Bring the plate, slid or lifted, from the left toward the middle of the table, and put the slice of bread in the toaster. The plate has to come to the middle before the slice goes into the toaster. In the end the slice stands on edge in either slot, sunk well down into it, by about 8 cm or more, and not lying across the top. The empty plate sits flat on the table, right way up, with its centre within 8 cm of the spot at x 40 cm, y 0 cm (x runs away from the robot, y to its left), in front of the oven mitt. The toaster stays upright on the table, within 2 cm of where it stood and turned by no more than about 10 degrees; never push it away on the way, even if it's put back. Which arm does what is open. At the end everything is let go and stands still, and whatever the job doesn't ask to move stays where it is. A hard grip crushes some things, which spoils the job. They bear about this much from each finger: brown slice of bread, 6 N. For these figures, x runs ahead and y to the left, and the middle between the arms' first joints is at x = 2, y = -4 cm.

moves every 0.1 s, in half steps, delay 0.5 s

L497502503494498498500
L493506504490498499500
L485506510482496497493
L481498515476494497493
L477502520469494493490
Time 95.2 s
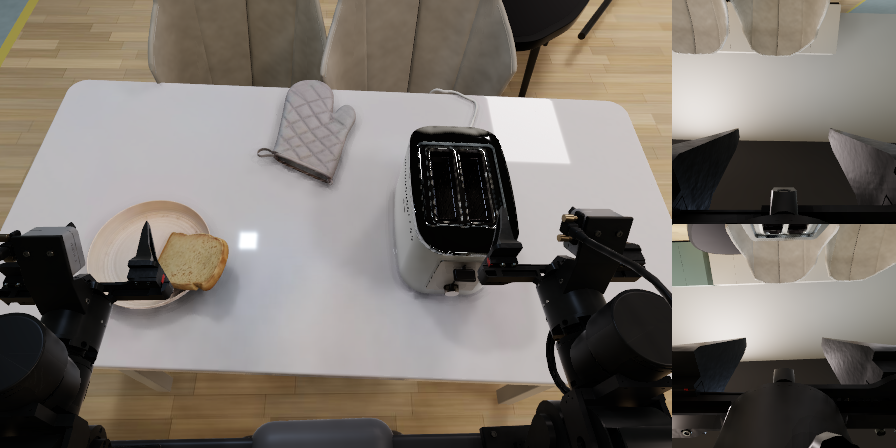C559 R561610322496511599400496497084 L438612315498513599400502497084

L472506523467492492494
L469516526465492490491
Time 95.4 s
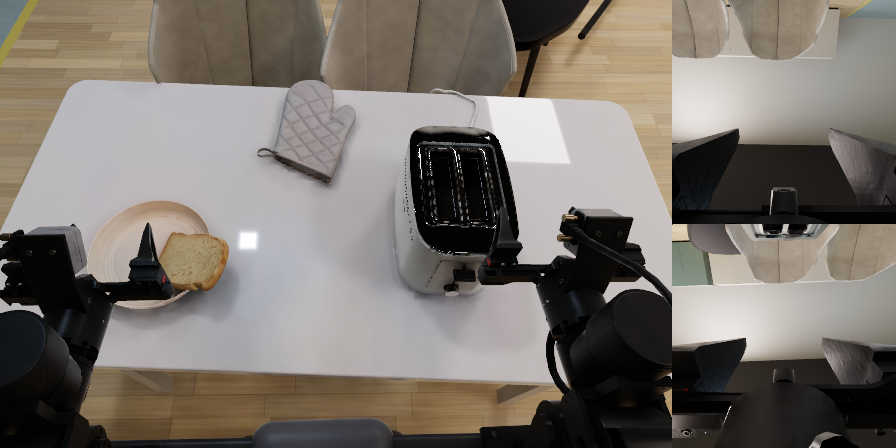C559 R561610322496511599400496497084 L437614315497517599400502497084

L469520528466492488493
L464524529467492486490
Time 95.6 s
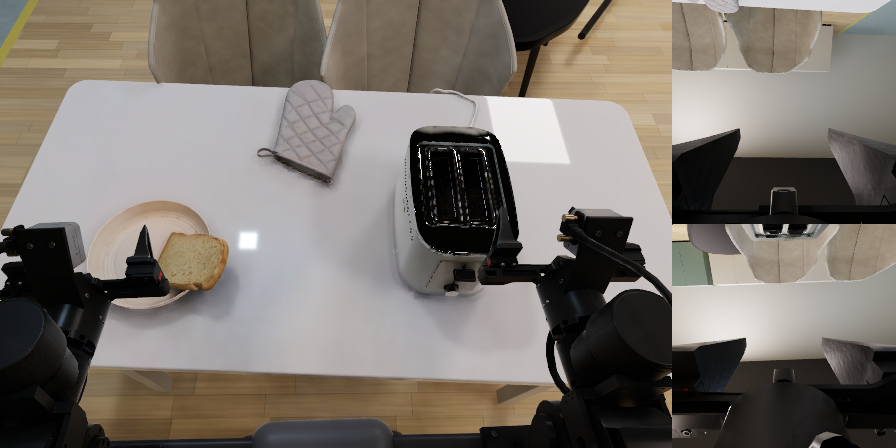C559 R561610322496511599400496497084 L435616316495525597400503494080

L462528530467492484493
L457534531470492483491
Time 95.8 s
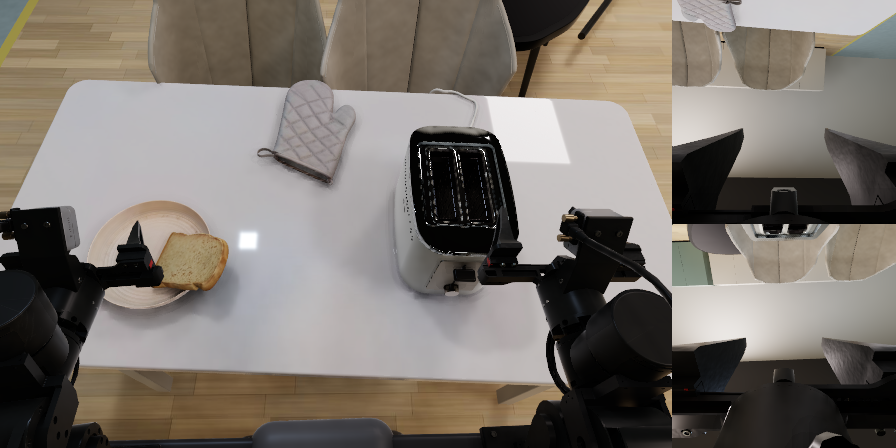C559 R561610322496511599400496497084 L434617317494533594400504492076

L455540531470492481493
L454544528473492479491
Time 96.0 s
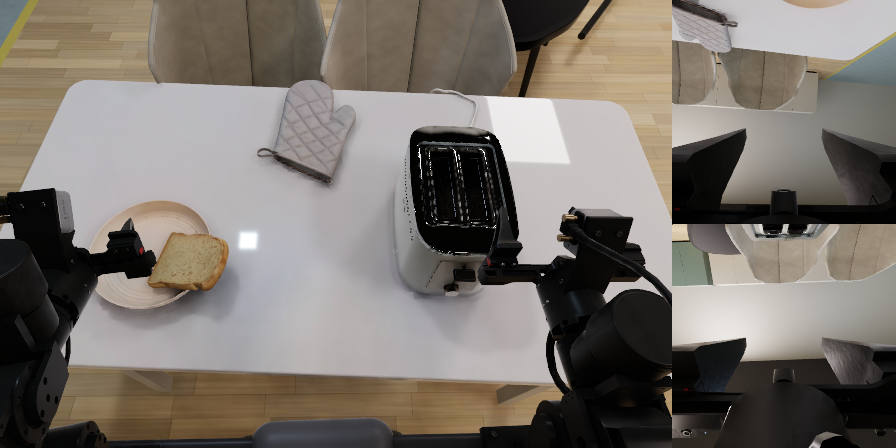C559 R561610322496511599400496497084 L430621320492548587401507487069

L455548526473492479493
L469530520483494487500
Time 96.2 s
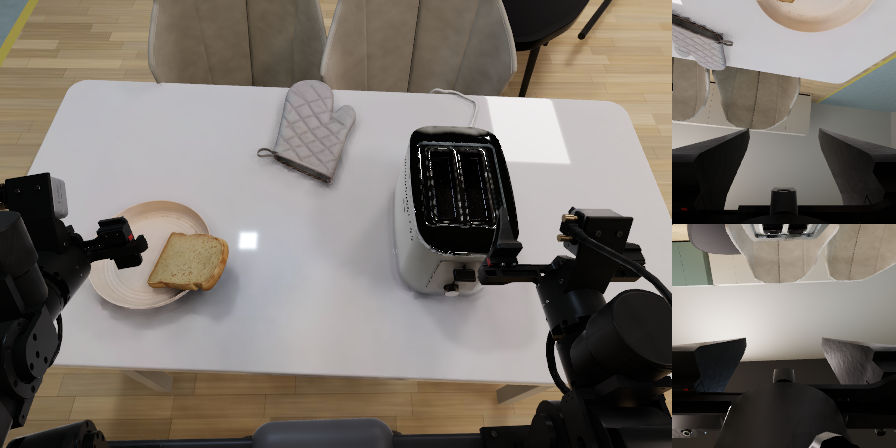C559 R561610322496511599400496497084 L426624322492559580402510482063

L470532516485494487494
L464542516484492483494
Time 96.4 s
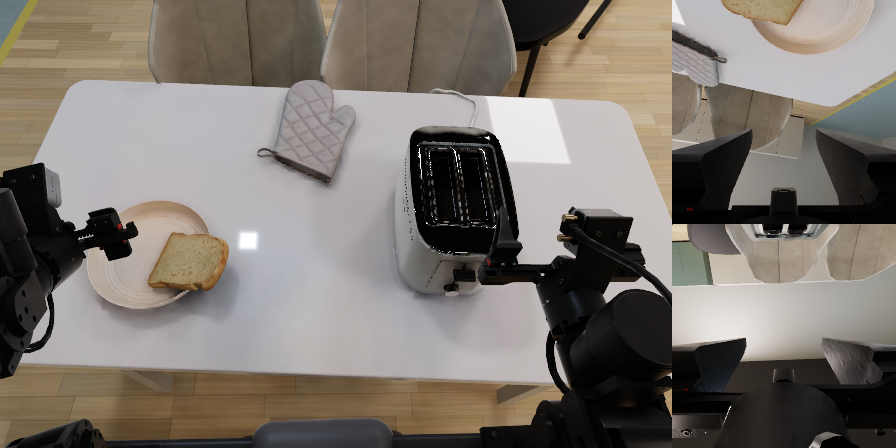C559 R561610322496511599400496497084 L422629324493568573404515477058

L465540513484492485500
L468542509486494483491
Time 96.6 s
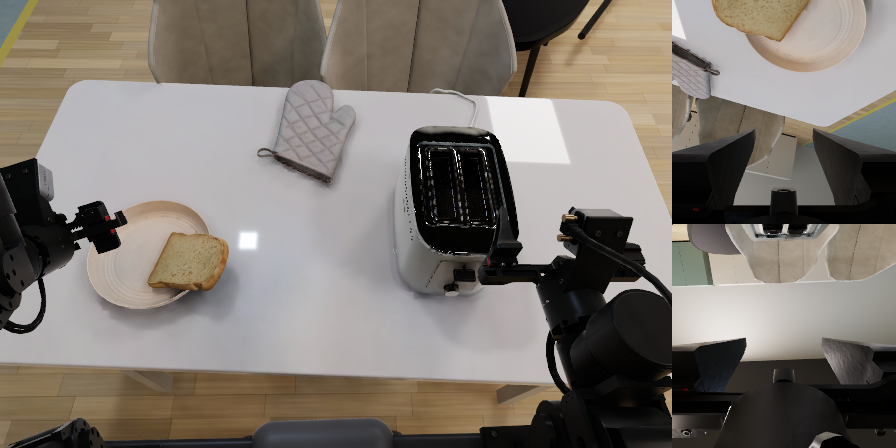C559 R561610322496511599400496497084 L418634326496576565406519472052

L464550508485492481492
L467550507485492481495
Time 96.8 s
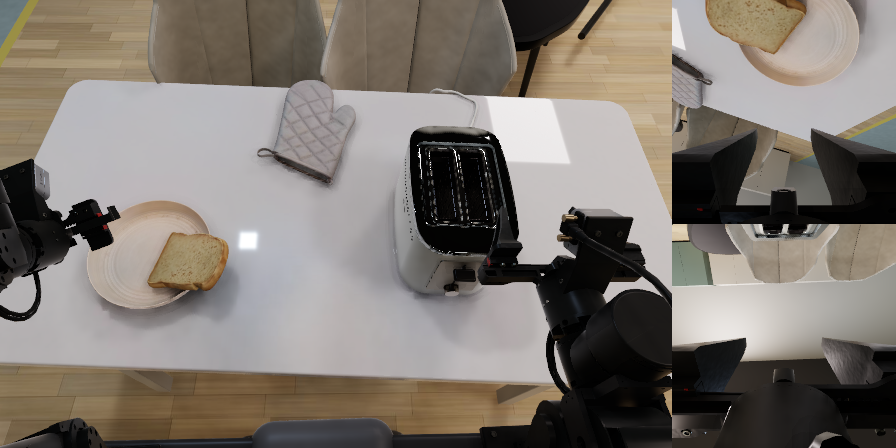C559 R561610322496511599400496497084 L416638327498579561407521469050

L468550503487492481500
L466556500487492480500
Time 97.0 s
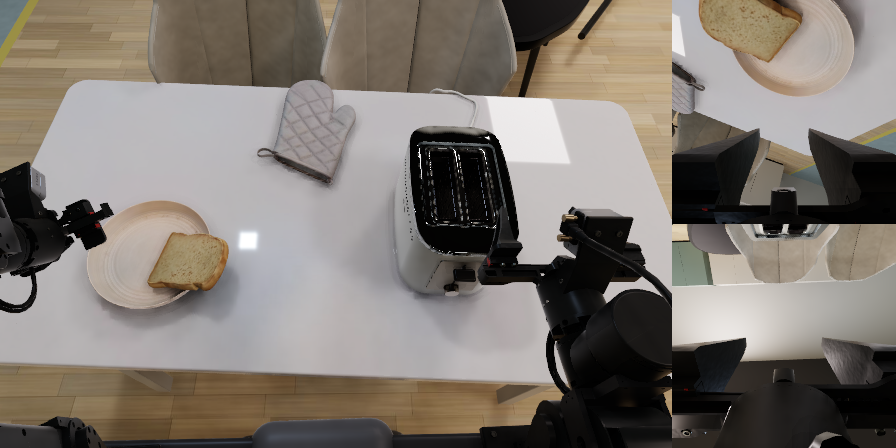C559 R561610322496511599400496497084 L412643328501584555410524464045

L470556497487492481500
L473558494487492480500
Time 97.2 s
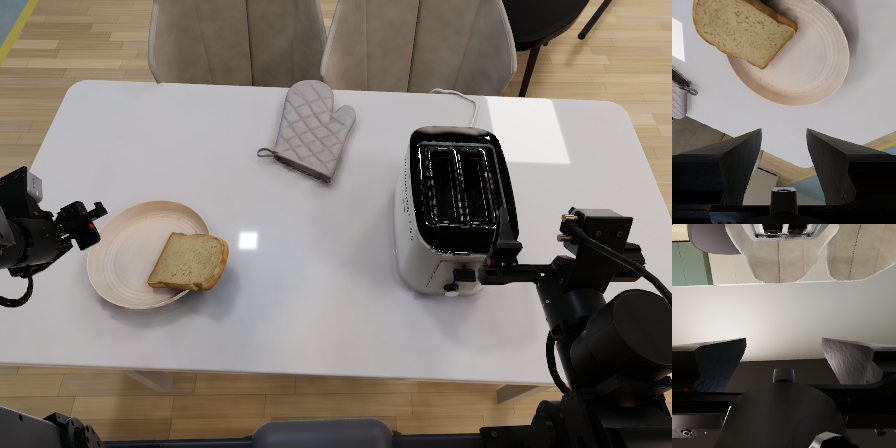C559 R561610322496511599400496497084 L409648329504586550412527460040

L473562492487490480500
L474564488487490480500
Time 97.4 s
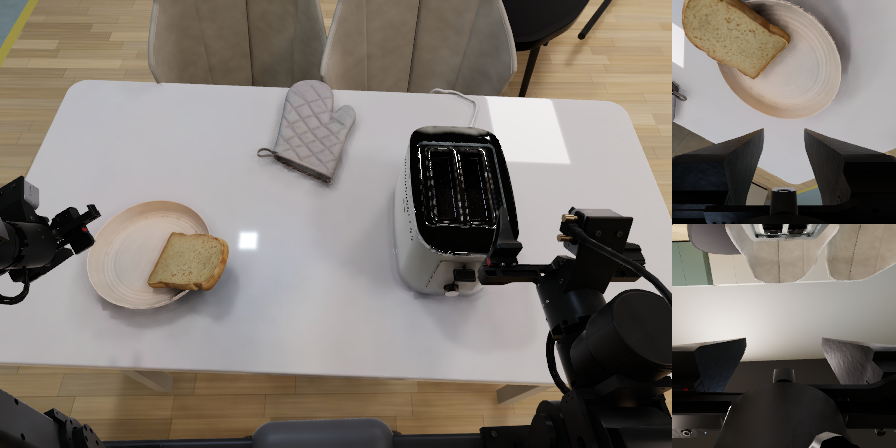C559 R561610322496511599400496497084 L406653328508589545416530456037

L480556490491492481500
L484546491492492483500
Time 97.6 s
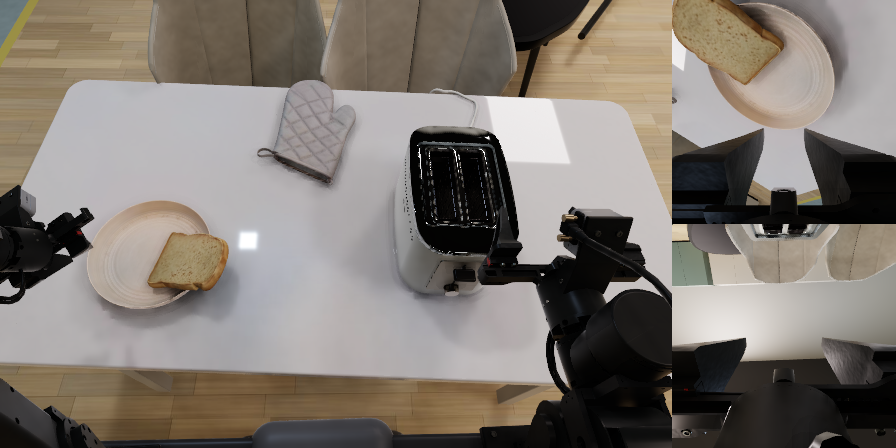C559 R561610322496511599400496497084 L403659328512590541419533451037

L488538492494494486500
L490530493495496488500
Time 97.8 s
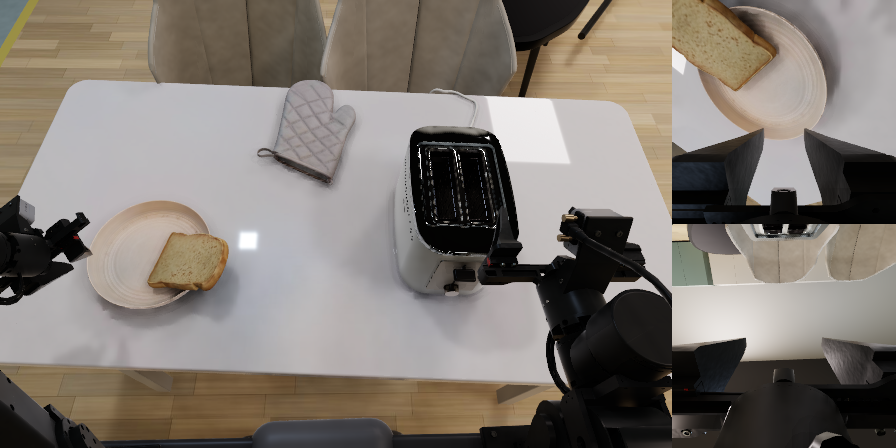C559 R561610322496511599400496497084 L402663327515591539422535448037

L492524493497496491500
L493518496498498493500
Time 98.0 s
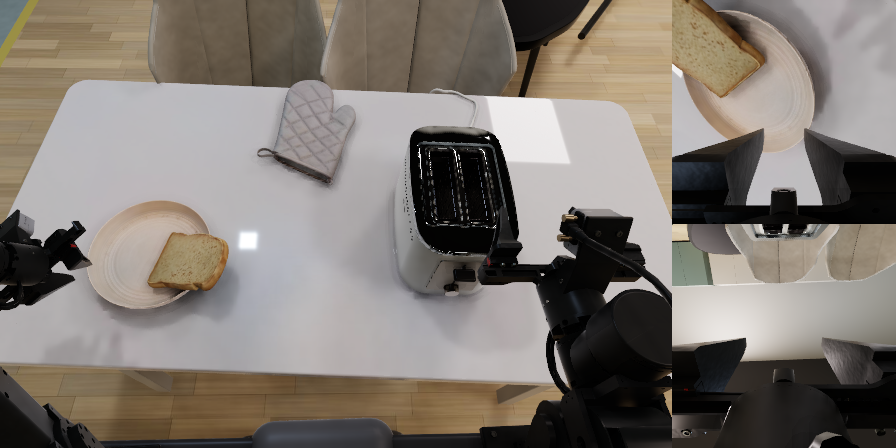C559 R561610322496511599400496497084 L399671325521592534428538442037

L494516498498498493500
L494514498500498494500
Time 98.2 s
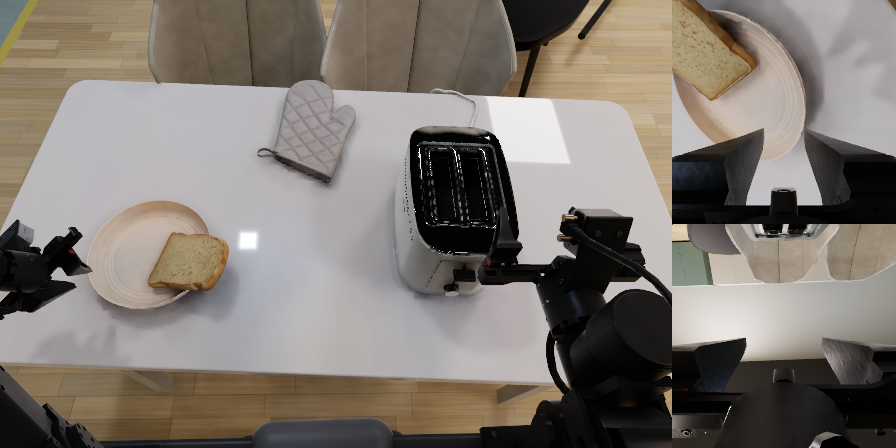C559 R561610322496511599400496497084 L398674325524591533430540440037

L497514497498498493500
L497516497498498493500
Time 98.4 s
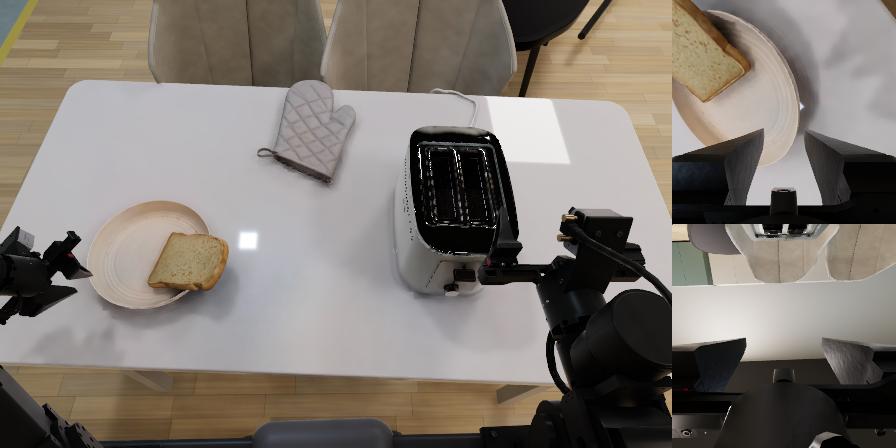C559 R561610322496511599400496497084 L397678324527591531434541437037

L495514496497498495500
L497510497
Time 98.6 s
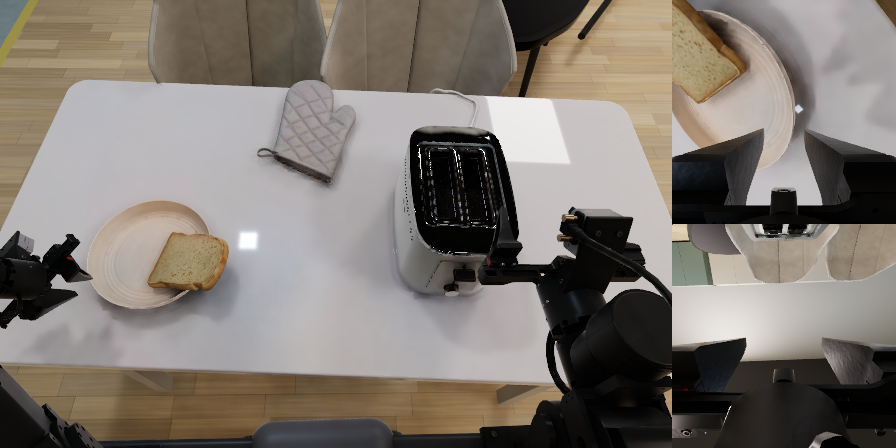C559 R561610322496511599400496497084 L396679323528591531435541436037

L498504501
hold
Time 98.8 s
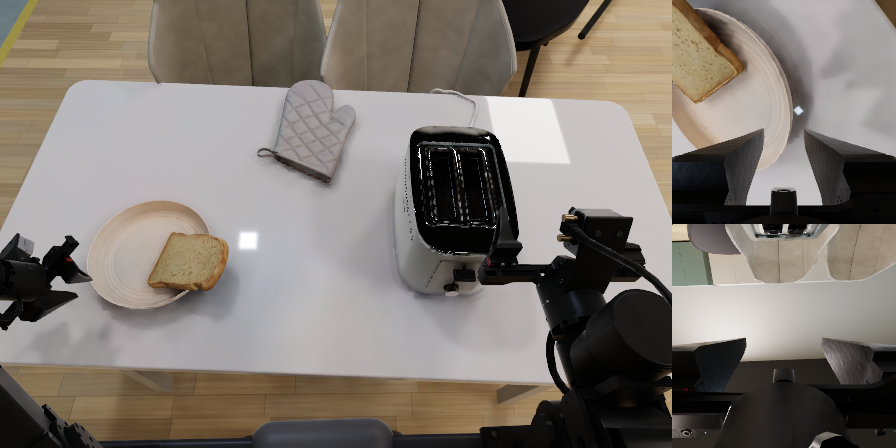C559 R561610322496511599400496497084 L396681323529591530436542436037

hold
hold
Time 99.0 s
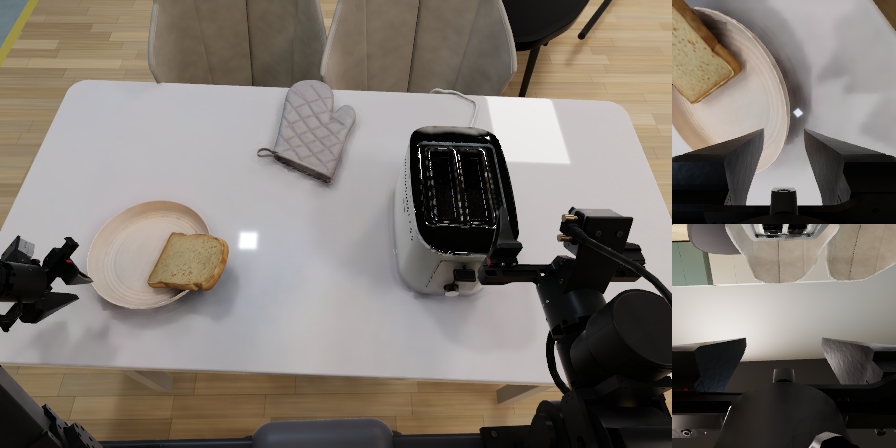C559 R561610322496511599400496497084 L396682322530591530437542435037

hold
hold
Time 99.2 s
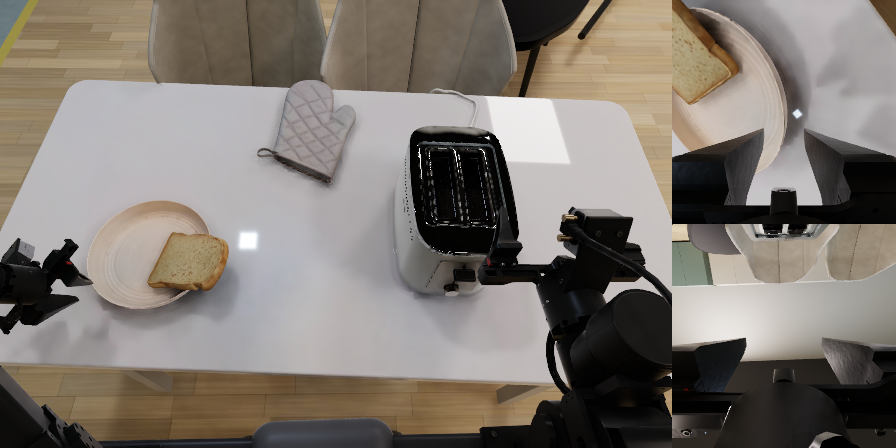C559 R561610322496511599400496497084 L395682322530591530437542434037

hold
hold
hold
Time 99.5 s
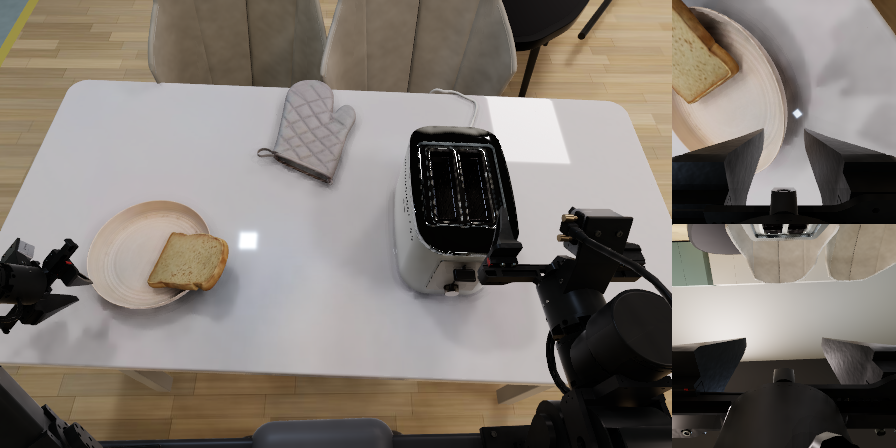C559 R561610322496511599400496497084 L395682322530591530437542434037

L503510503
L507520506
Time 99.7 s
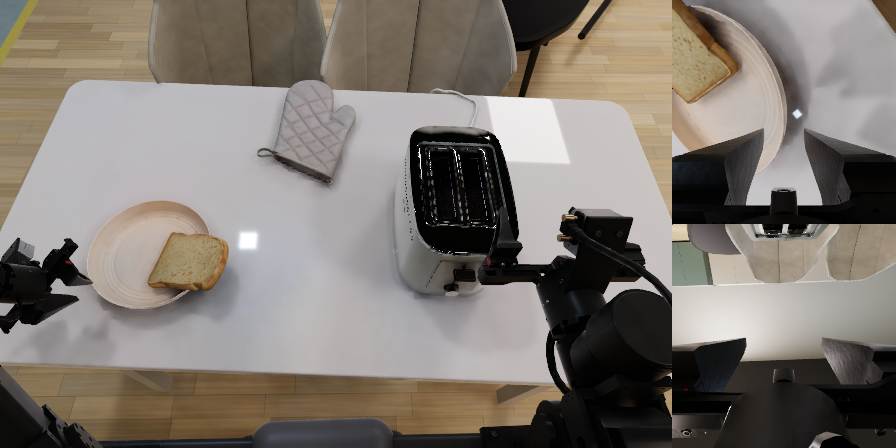C559 R561610322496511599400496497084 L395683322530591530438542434037

L509528511
L509528513
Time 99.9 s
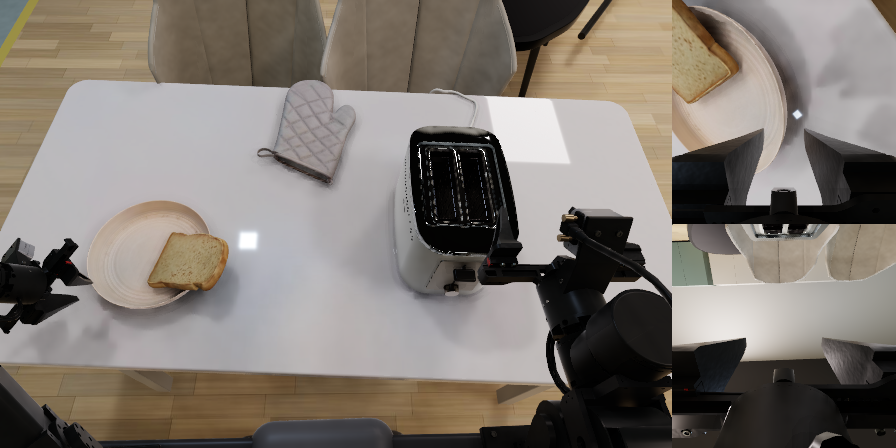C559 R561610322496511599400496497084 L395683322531591530438542434037

L507524512
L505518512
L505516510
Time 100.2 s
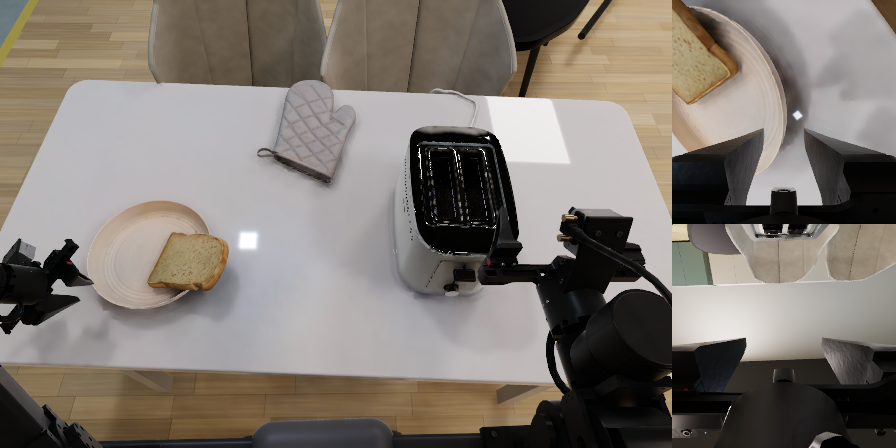C559 R561610322496511599400496497084 L395683322531590529438543434037

L502510507
L502510507
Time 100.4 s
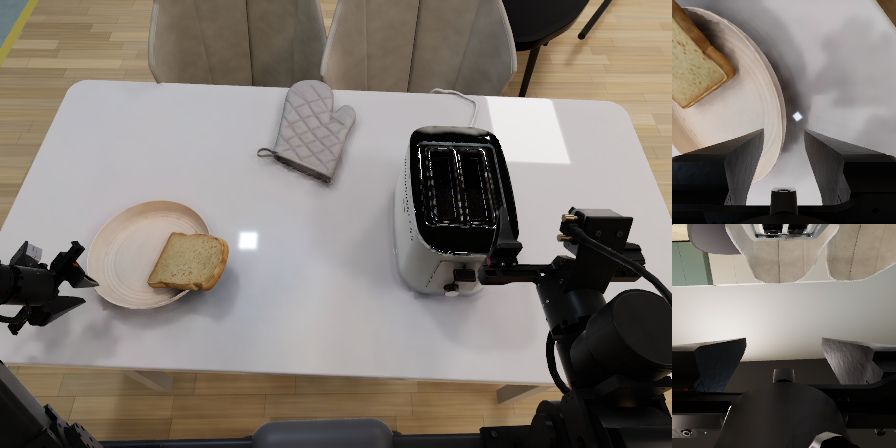C559 R561610322496511599400496497084 L396686323531590529438543434037

L504512507
L506514508
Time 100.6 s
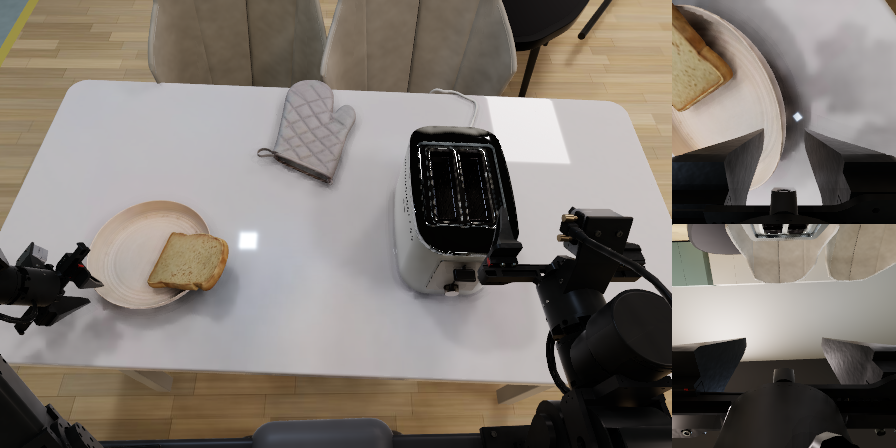C559 R561610322496511599400496497084 L397689324531590529438543434037

L505512506
L501506504502500501492
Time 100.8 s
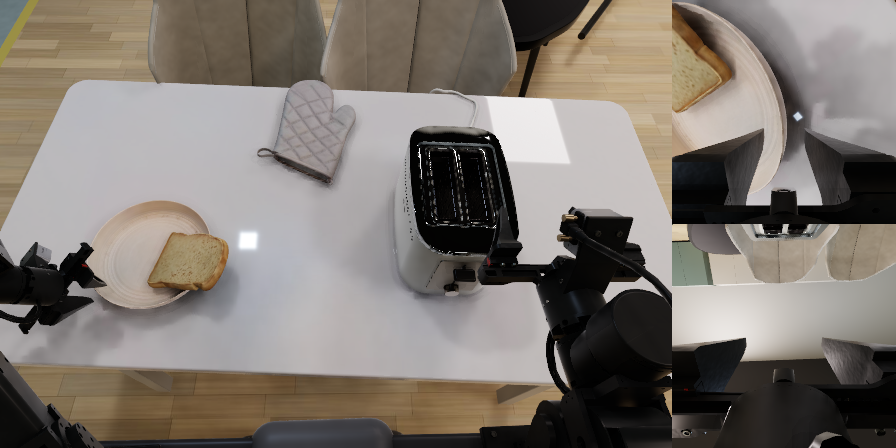C559 R561610322496511599400496497084 L398690324531590529438543434037

L499502504502500501492
L501500504502502501484
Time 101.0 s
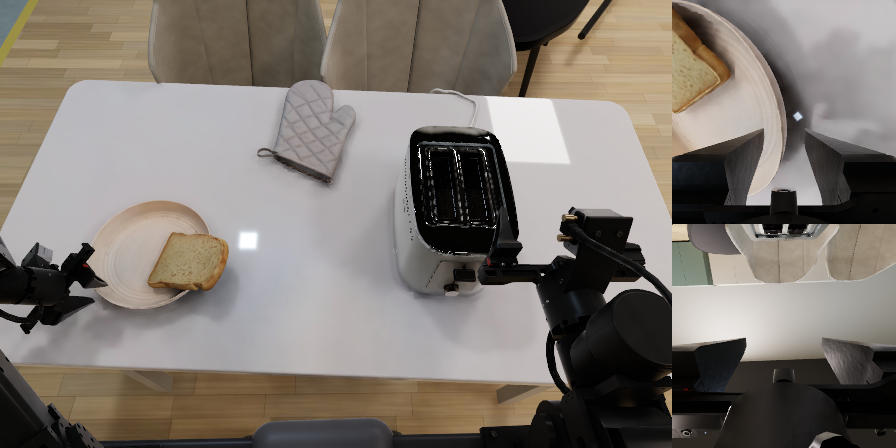C559 R561610322496511599400496497084 L398691325531590529438543434037

L499500502500500500484
L500502500500500500485
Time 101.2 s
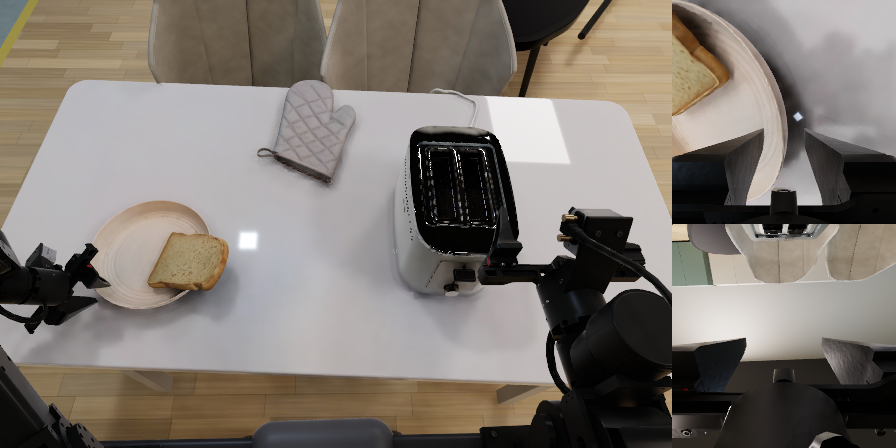C559 R561610322496511599400496497084 L399692325531590529438543434037

L502502501500500500488
L502500501500500500491
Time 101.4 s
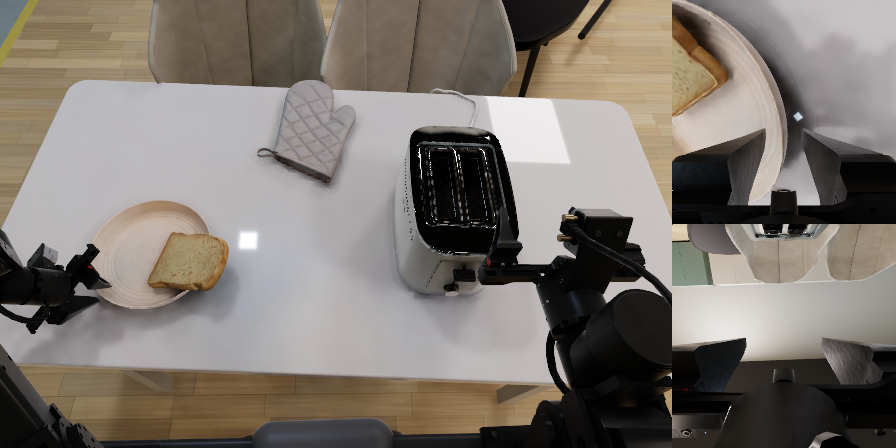C559 R561610322496511599400496497084 L399693325531590529438543434034

L500500500500500500494
L502500501500500500495
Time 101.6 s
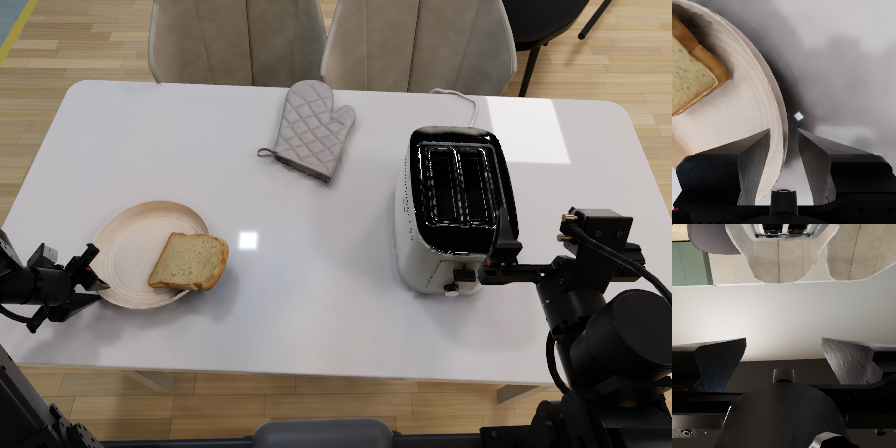C559 R561610322496511599400496497084 L399693325531590530438543434026

hold
hold
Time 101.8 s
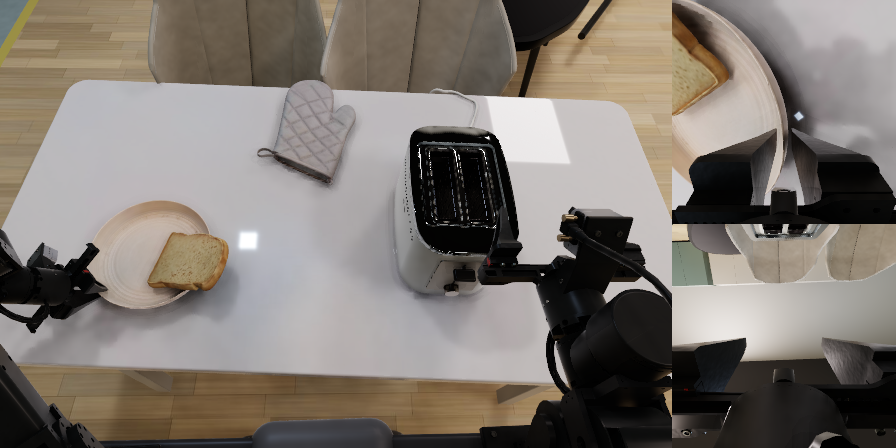C559 R561610322496511599400496497084 L399693326531590530438543434011

hold
hold
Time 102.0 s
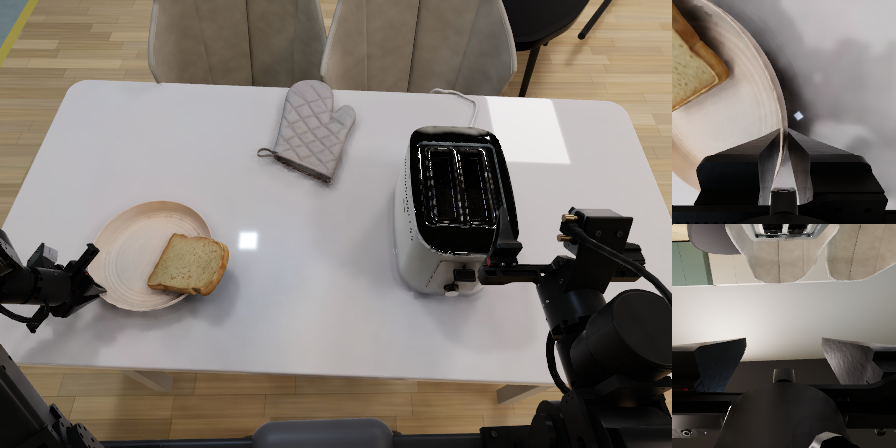C559 R561610322496511599400496497084 L398693326531590530438543434006

hold
hold
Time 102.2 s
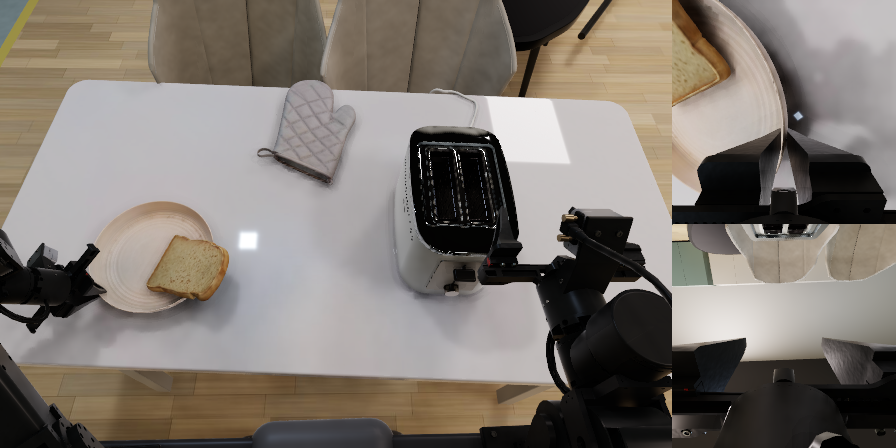C559 R561610322496511599400496497084 L398693326531590530438543434006

hold
L513496504500504500496
L527494508500508500496
L549492517500516500496
L562490523502520501496
L554490522502516501496
L556490523502516499496
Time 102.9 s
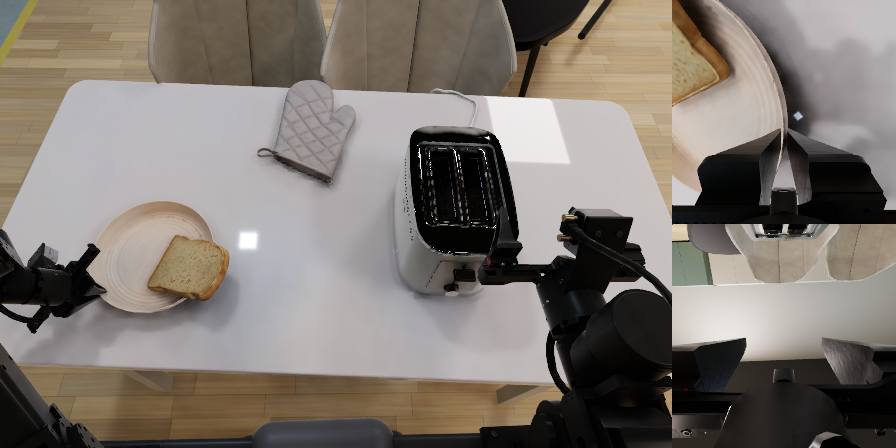C559 R561610322496511599400496497084 L399693326531590530438543434006

L559492526502518501496
L571494527502522501500
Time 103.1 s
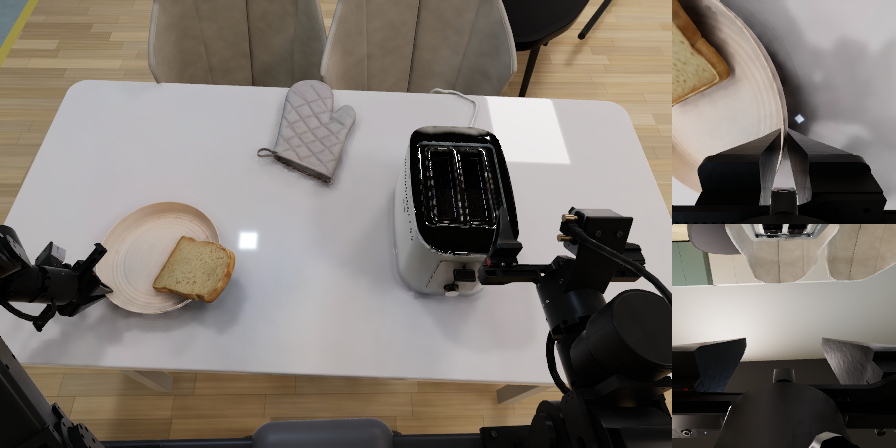C559 R561610322496511599400496497084 L403693326532591528436542436006

L546498514500514500500
L542498513499512502500
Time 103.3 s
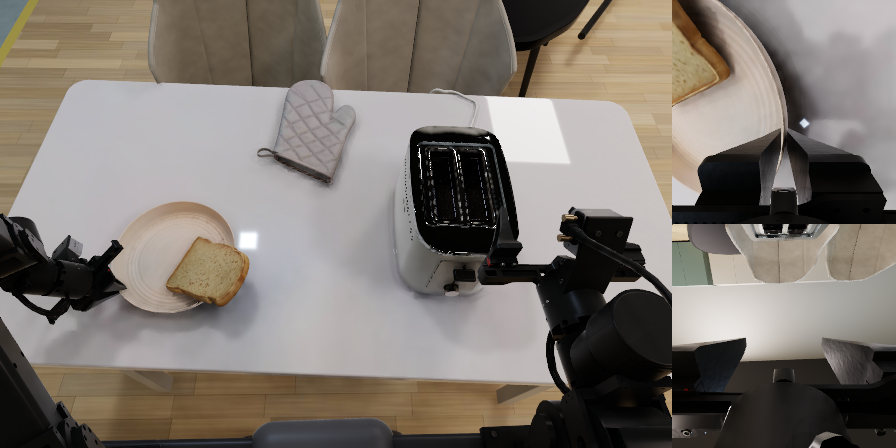C559 R561610322496511599400496497084 L409692328534591525431542441006

L551500517499514502498
L570500525499520502498
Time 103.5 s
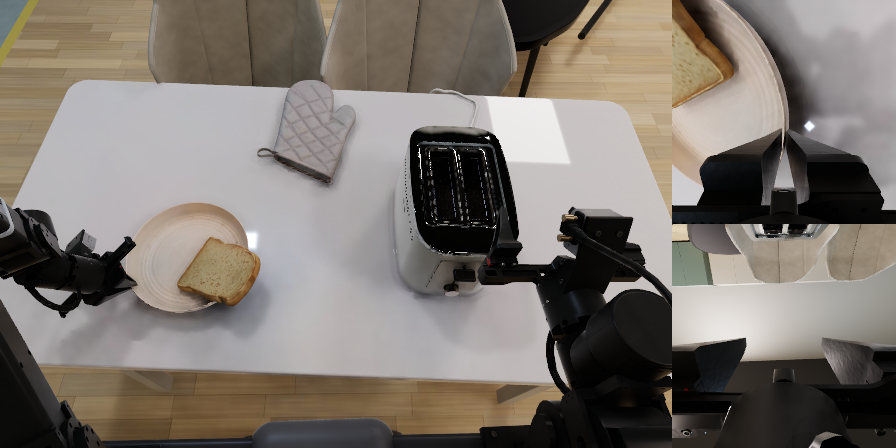C559 R561610322496511599400496497084 L412692329535590524429543443004

L545500516500514500498
L540498514500510500498
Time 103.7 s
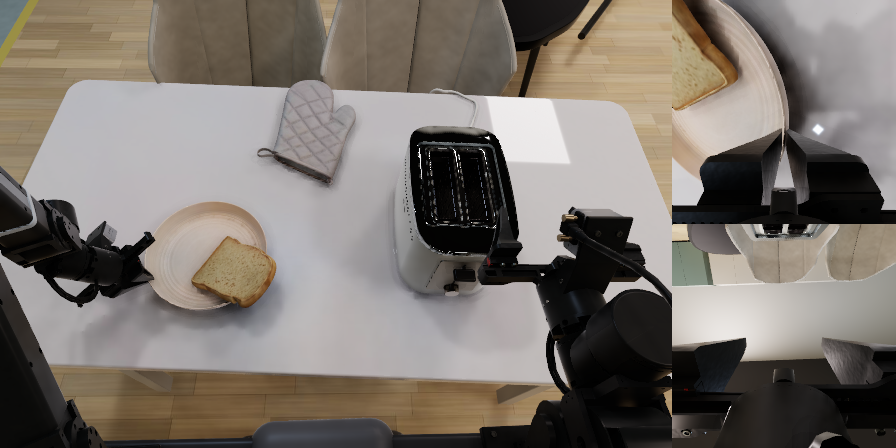C559 R561610322496511599400496497084 L419691332537590523425543450004

L551498519500514500498
L572500525500520500498
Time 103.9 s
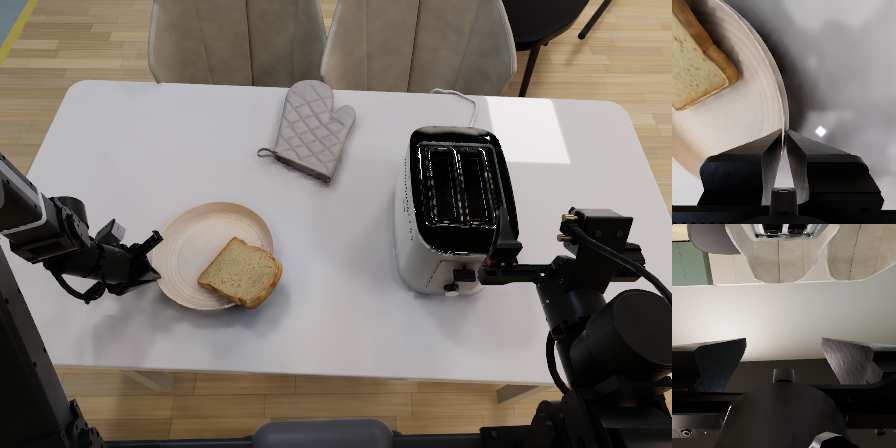C559 R561610322496511599400496497084 L424691333538590521423543453004

L549500517500512500498
L544502513498510499498
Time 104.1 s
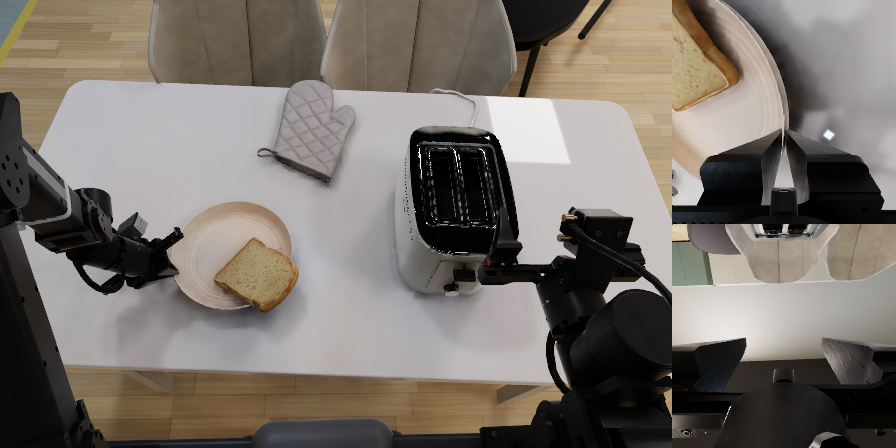C559 R561610322496511599400496497084 L431691335539590518420543459004

L551502519498514499498
L568502524500518500498
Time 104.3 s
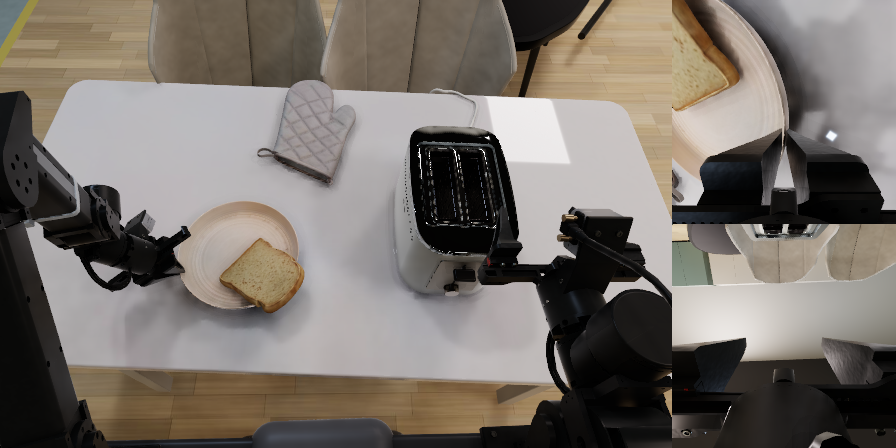C559 R561610322496511599400496497084 L434691336540590517418543461004

L548502512498512499498
L535504510498508499498
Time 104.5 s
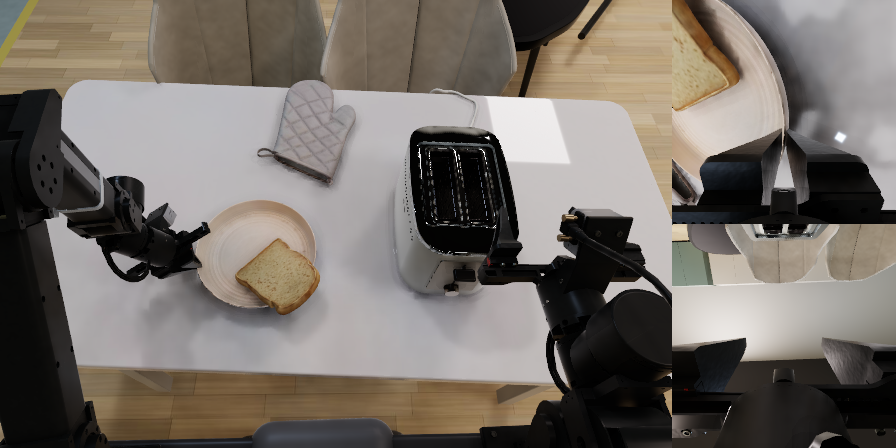C559 R561610322496511599400496497084 L442691339541590514416543468004

L530506511498508501498
L536508511499510502498
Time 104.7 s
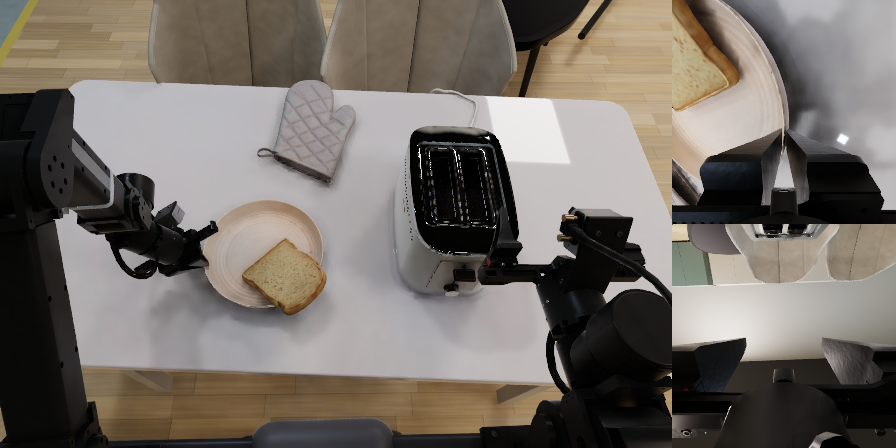C559 R561610322496511599400496497084 L445691340541590513415543470004

L529508507498508501498
L520508504498506501498
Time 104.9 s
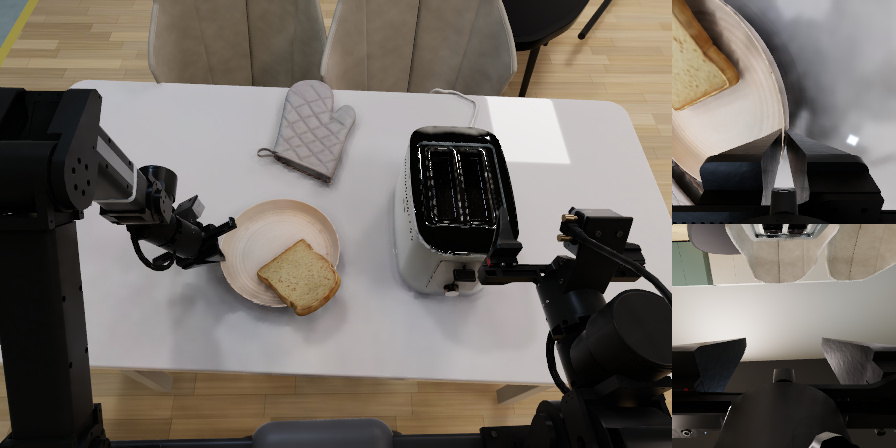C559 R561610322496511599400496497084 L452691342542590510413543476004

L512508502
L511508499497502503498
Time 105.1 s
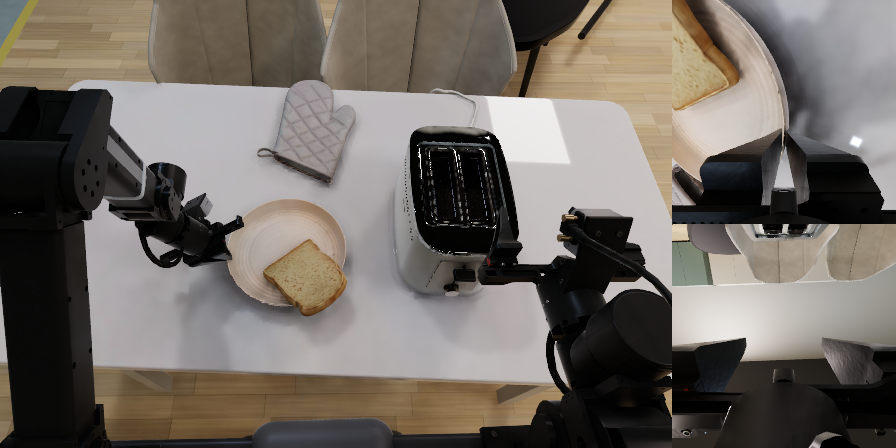C559 R561610322496511599400496497084 L455691343543590509413543478004

L508510500497502503498
L510510501497504503498
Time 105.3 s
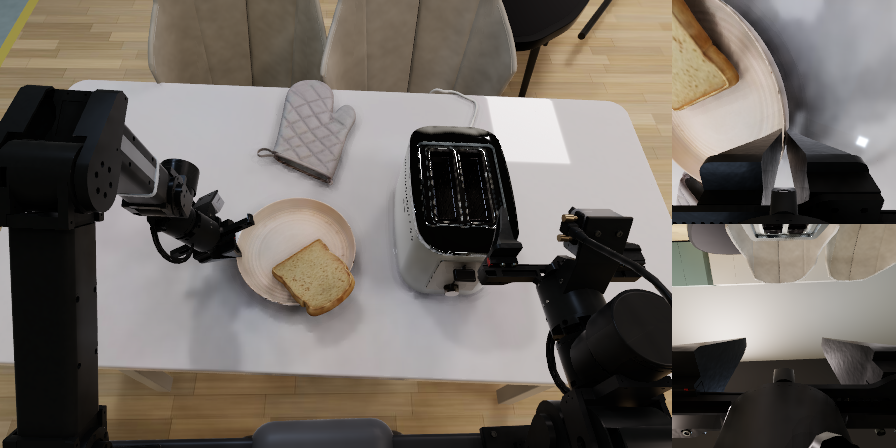C559 R561610322496511599400496497084 L459691345543590508412544482004

L508510500
L507510498499504504498
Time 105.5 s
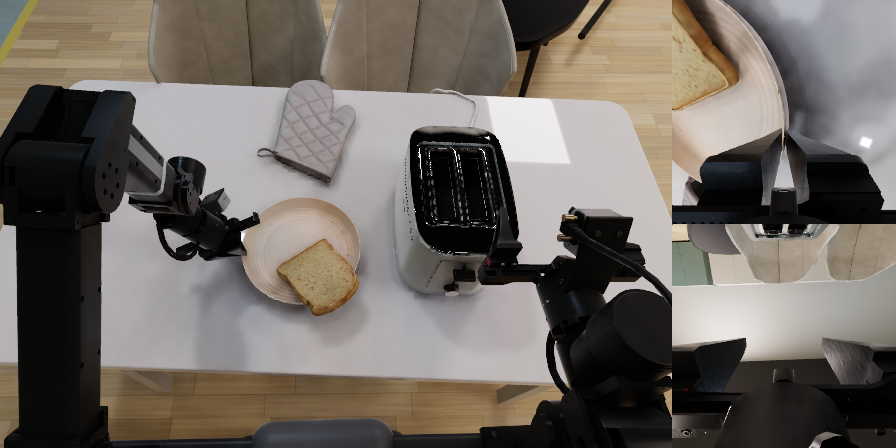C559 R561610322496511599400496497084 L461691345544590507412544483004

L501510496
L495510496
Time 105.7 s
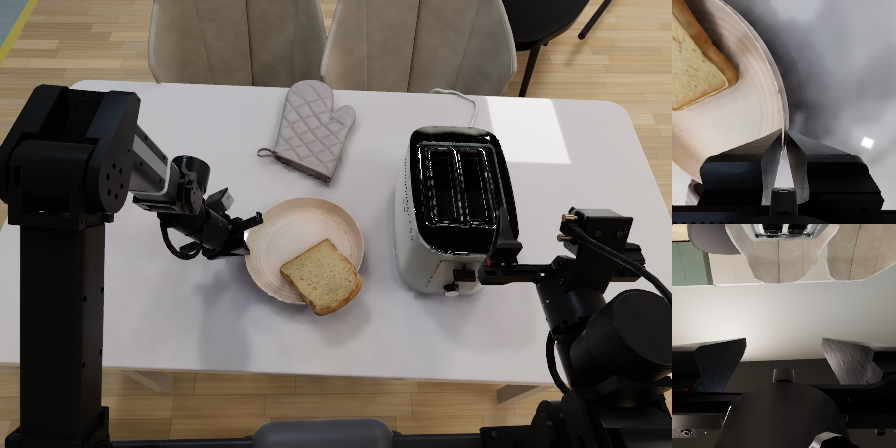C559 R561610322496511599400496497084 L463691346544590507412544484004

L493510496
L493510496
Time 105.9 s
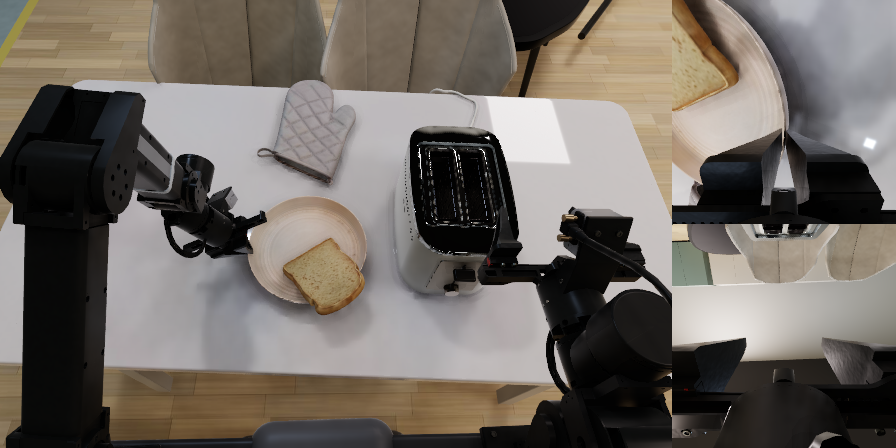C559 R561610322496511599400496497084 L464692347544589506412545485004

L493508496
L493508496
